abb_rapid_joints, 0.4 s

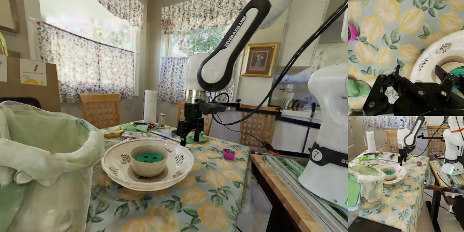R joints 13 9 -24 -146 9 154 15, 442 -91 101, -2 1 -100, 56 83 0, 88. Camera 436 462 326, 14 -97 -20, -98 -16 8
MoveAbsJ [13.1,8.8,-23.9,-145.8,9.3,153.6,14.5], vmax, fine, tool0;
g_MoveTo 87.6;

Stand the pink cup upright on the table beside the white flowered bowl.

MoveAbsJ [9.9,3.8,-27.4,-153.5,5.1,157.7,9.8], vmax, fine, tool0;
